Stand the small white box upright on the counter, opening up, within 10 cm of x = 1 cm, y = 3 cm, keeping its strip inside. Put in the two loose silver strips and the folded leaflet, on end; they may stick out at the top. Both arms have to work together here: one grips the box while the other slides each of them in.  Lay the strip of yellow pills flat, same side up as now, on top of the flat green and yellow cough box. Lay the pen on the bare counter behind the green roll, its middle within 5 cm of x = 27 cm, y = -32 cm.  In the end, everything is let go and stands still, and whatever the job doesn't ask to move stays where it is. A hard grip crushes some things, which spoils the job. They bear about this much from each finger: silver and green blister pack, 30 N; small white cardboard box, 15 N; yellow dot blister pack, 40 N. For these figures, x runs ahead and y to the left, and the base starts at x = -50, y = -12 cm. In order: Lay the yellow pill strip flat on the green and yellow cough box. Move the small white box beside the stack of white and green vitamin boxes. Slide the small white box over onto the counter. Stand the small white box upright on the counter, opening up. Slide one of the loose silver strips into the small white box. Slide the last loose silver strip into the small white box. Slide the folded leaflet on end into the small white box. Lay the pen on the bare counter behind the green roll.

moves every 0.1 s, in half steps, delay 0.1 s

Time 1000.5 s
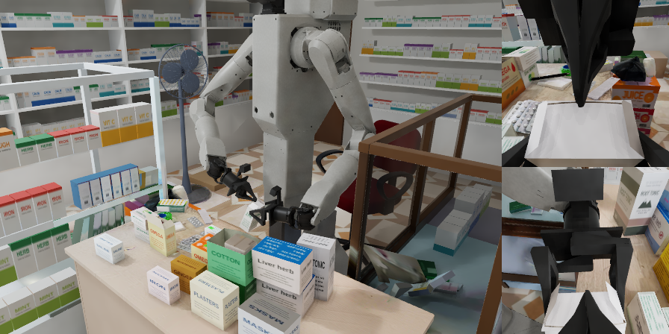C520 R506657588575539447443497418000e443601718 L503668591416509553554504584069e612618637 E500566

R523506486
R510504492
R503502499
R483494515
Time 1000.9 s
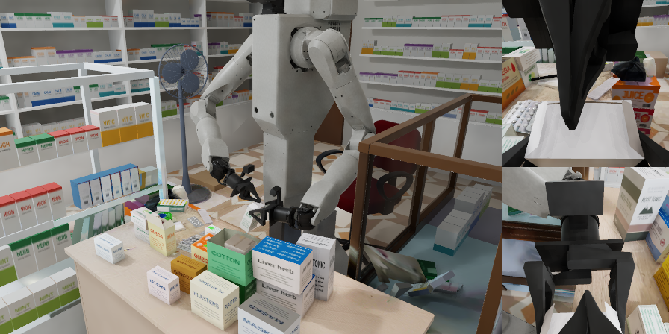C520 R509657586575539447443497418000e443602716 L503668591416509553554504584069e612618637 E500566

R470488524
R470490524
R470492521
R474486514
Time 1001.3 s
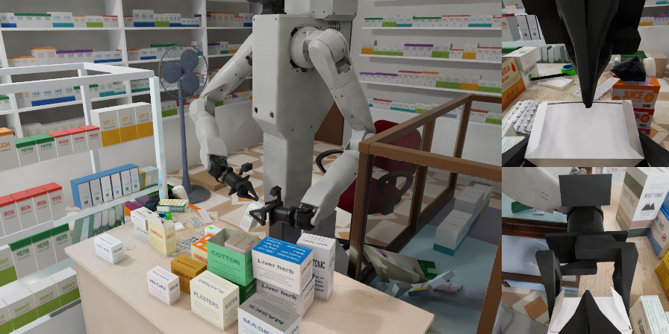C520 R506658590575540448444498417000e442601719 L503668591416509553554504584069e612618637 E500566

R475484512
R480484509
R483486508
R486488507
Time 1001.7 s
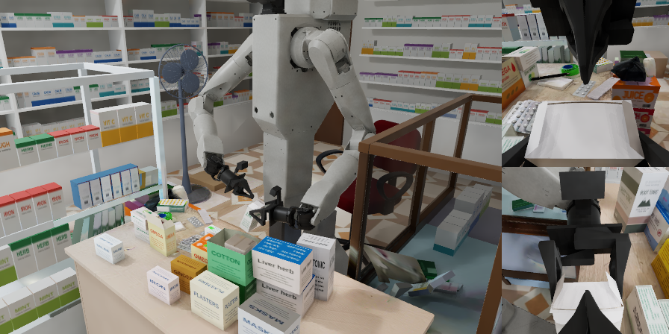C520 R502656592575540448444498417000e440599722 L503668591416509553554504584069e612618637 E500566

R485490509
R485490509
R487488506
R492490502
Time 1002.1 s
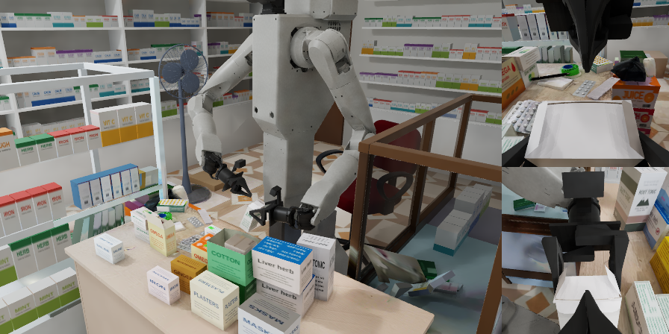C520 R500655594575540448443498418000e439598723 L503668591416509553554504584069e612618637 E500566

R496492499
R498494499
R498494499
R498496499
R498496499
R498494499
R498496499
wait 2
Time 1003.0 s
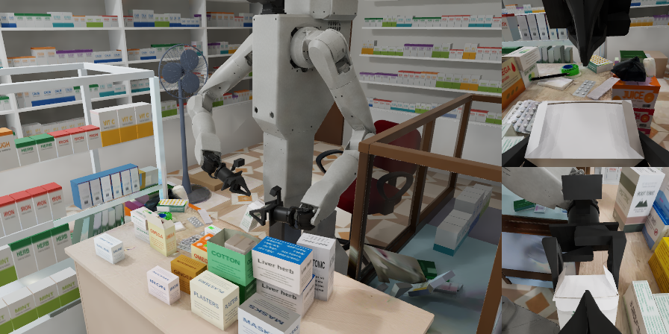C520 R499654594575540447444498417000e439598724 L503668591416509553554504584069e612618637 E500566

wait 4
R496520502
R493540503
R491548506
R498544506500500500500
R508536505
